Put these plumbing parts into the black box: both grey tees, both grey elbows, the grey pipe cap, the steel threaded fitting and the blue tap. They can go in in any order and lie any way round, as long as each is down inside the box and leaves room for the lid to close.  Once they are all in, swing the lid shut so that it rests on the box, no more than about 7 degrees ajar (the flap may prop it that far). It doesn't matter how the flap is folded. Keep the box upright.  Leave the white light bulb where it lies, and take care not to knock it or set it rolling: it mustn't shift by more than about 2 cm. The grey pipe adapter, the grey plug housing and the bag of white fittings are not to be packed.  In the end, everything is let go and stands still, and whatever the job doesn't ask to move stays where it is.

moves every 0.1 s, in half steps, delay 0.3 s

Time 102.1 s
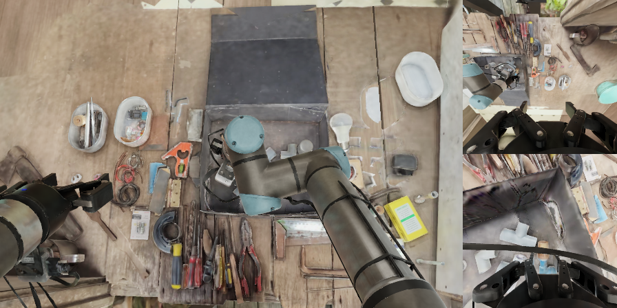C575 R480746311485599507412483544048 L423649281500586550400499502087

R504458498502500502524
R502470500502500502508
R500480500
R500488500
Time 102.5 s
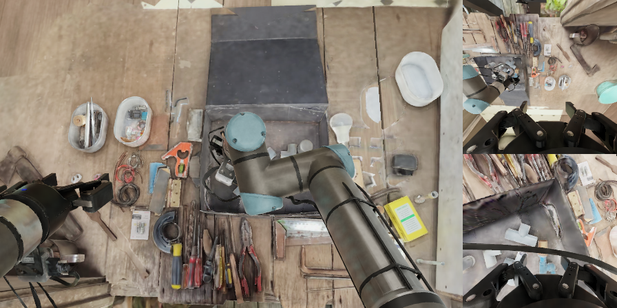C575 R481740310484599507412483545087 L423649281500586550400499502087

R500492500
R500494502
R500496502
R498496500
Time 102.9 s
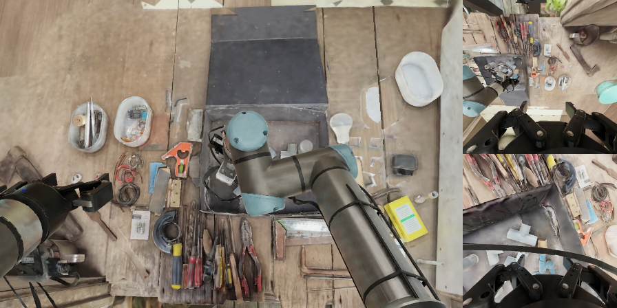C575 R481739310484598507412482545087 L423649281500586550400499502087

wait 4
R501494512498498500500
R507486541494492506500
R521474581489486511500
R540460623485480519500
R560442660482474529500
R581426681482472537500
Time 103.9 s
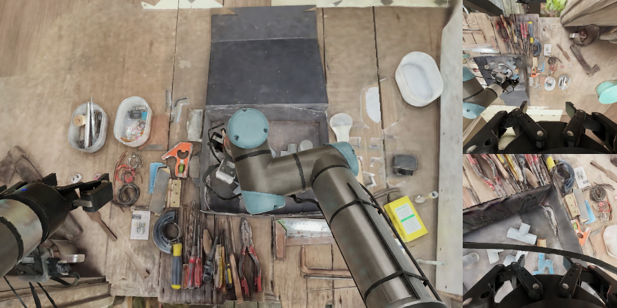C575 R481737313483598506412482543087 L423649281500586550400499502087

R598416689485472541500
R609412679489474543500
R606418655493480540500
R587434618496486532500
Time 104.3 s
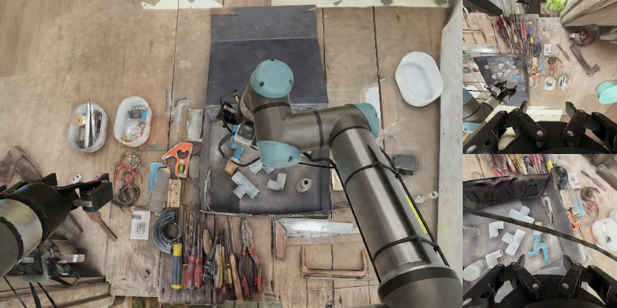C575 R488729332471596496410474535087 L423649281500586550400499502087

R561456576499490522500
R537476544499494514500
R521490523499498508500
R511498511
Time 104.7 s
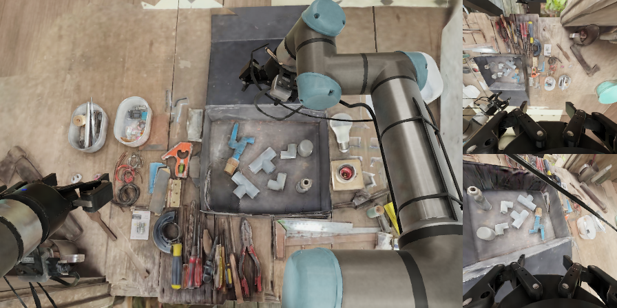C575 R499721348458590491412462529087 L423649281500586550400499502087

R506500506
R504502502
R502502502
R502504502
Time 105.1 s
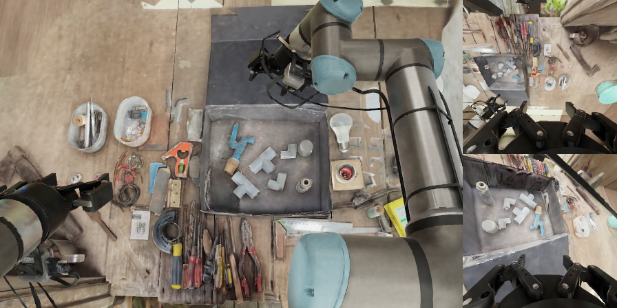C575 R502718352454588490414458528087 L423649281500586550400499502087

R502504502
R502504502
R502504500
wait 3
R506504504500498500500
R517510519498494502500
R536518540496490506500
R558528562491486511500
R581540579489480517500
R601550589487478523500
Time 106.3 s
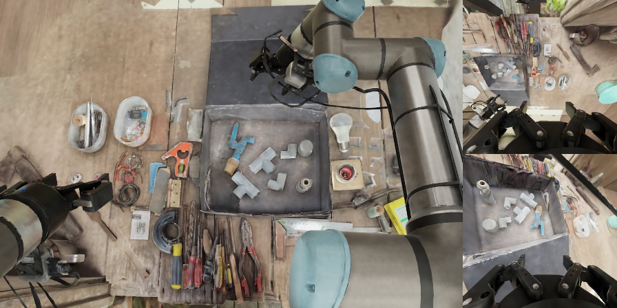C575 R503719353454588489414458527087 L423649281500586550400499502087

R616560592486476527500
R627566586486476533500
R630570574488478535500
R626570560490480535500
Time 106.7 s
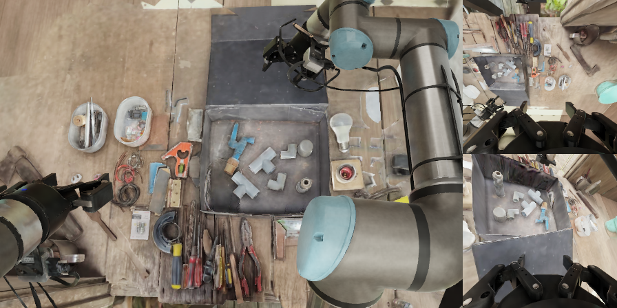C575 R512723362449584482414454523087 L423649281500586550400499502087

R615564543494484534500
R596556530496488530500
R571542519496492524500
R545528511499494516500
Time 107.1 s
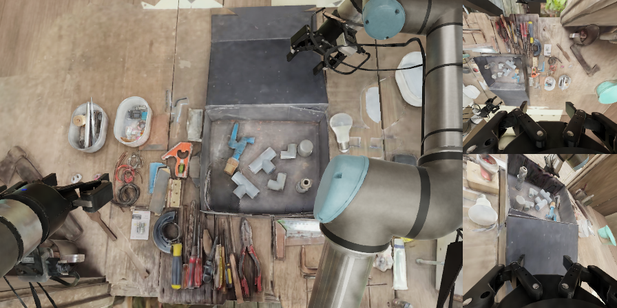C575 R529733373439574471421442517087 L423649281500586550400499502087

R526516506499496508500
R514508503
R506504500
hold
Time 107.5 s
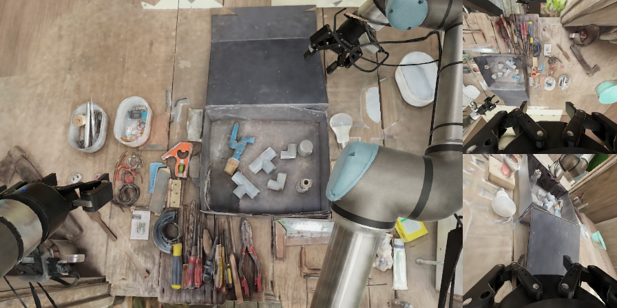C575 R537737375434568468425435515087 L423649281500586550400499502087

hold
hold
hold
R498512502498502502500
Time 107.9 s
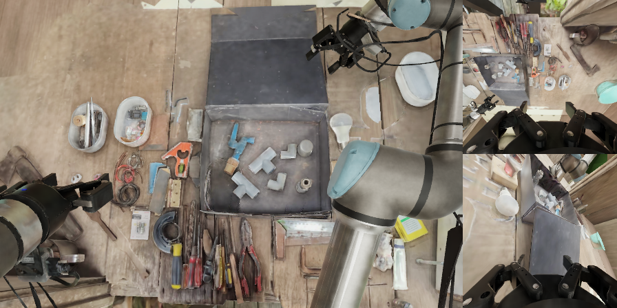C575 R538738375434568468426434515087 L423649281500586550400499502087

R494522502496502504500
R490532501496504506500
R482534505495506510500
R474534504493506514500
R476528504495506512500
R470520504493508516500
R465510508495510518500
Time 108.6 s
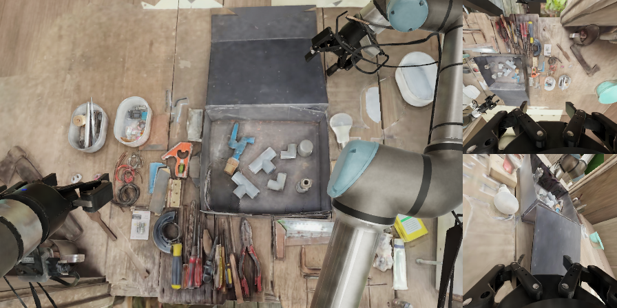C575 R537741375432566468428433517087 L423649281500586550400499502087

R461502508493510520500
R459496509493512522500
R469484508501506518500
R477472509507500514500
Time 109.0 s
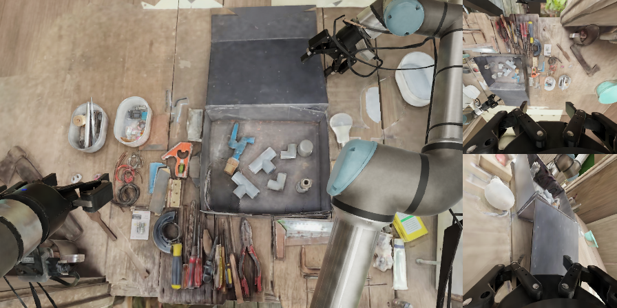C575 R533744376427560468433429521087 L423649281500586550400499502087

R488472505509498509500
R494464504516494507500
R498458504520490505500
R500452502524488506500
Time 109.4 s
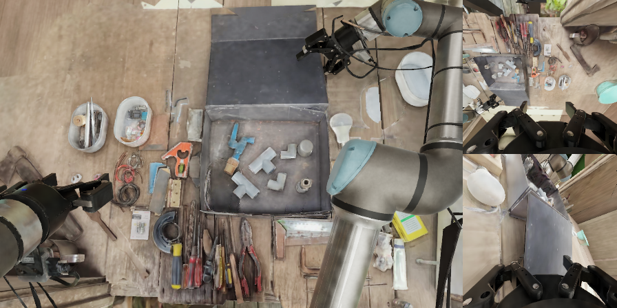C575 R529743377422554470439424523087 L423649281500586550400499502087

R502458502522488505500
R502456498522486505500
R502454496524484506500
R504450494526482506500
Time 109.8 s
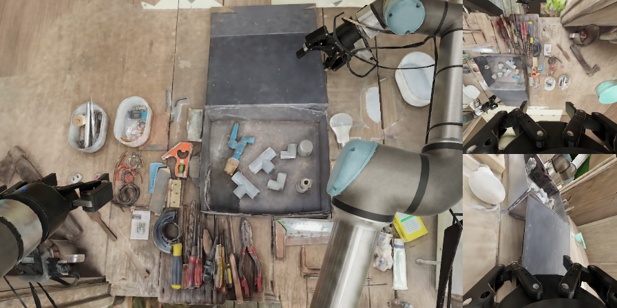C575 R529739377421554471440421515087 L423649281500586550400499502087

R504454496524484504500
R504454494524484504500
R504452492524484504500
R505452488524482506500
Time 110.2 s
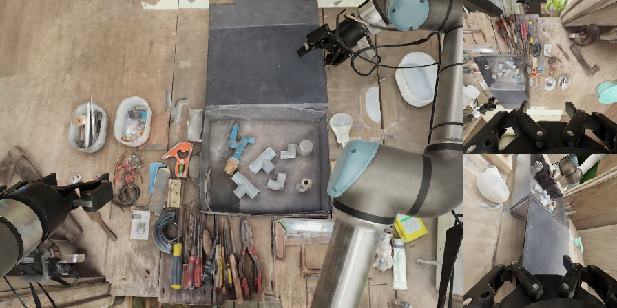C575 R529734377422555471441419504087 L423649281500586550400499502087

R505456488520484505500
R505456484520482505500
R505456482522480503500
R507452482522478503500
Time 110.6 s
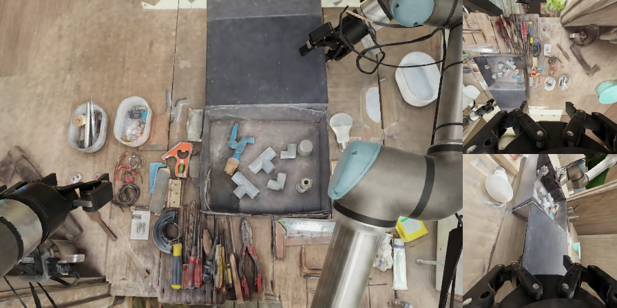C575 R530729376423557472443418492087 L423649281500586550400499502087

R507456484522480503500
R507456480522480503500
R507456478522478505500
R508456476522478505500
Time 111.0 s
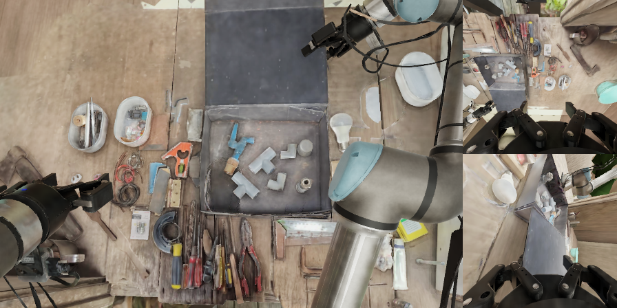C575 R531724373424558470446418479087 L423649281500586550400499502087

R507466480518482503500
R507466478518480503500
R509466477520476503500
R512464475522474503500
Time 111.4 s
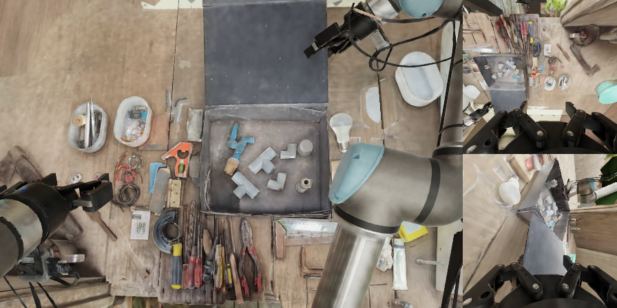C575 R532719371426559469450420468087 L423649281500586550400499502087

R514462473522472505492
R514460471524470506492
R514462471524470506492
R518462469526468506484
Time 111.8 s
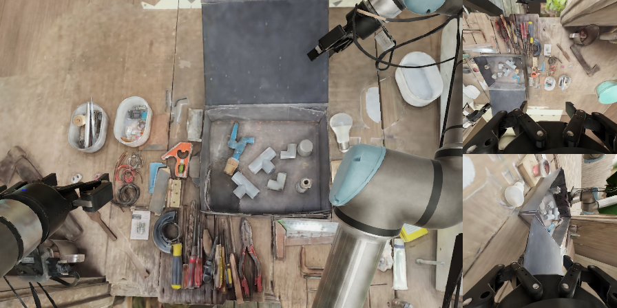C575 R533716368428561466455422456087 L423649281500586550400499502087

R520464469528466504491
R520470475524470504492
R522470473524468504483
R522470473524466506490
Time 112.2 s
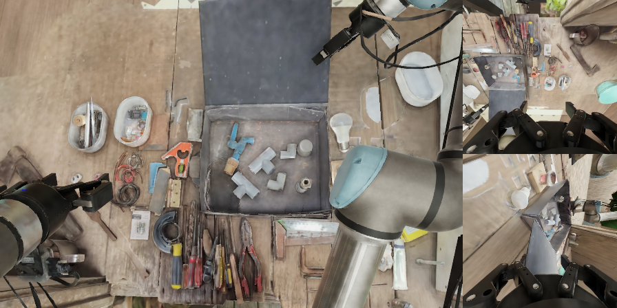C575 R535711365431563463463426443079 L423649281500586550400499502087

R517474477522472505491
R518474475528470506482
R518474473534470504490
R518476471540468503479
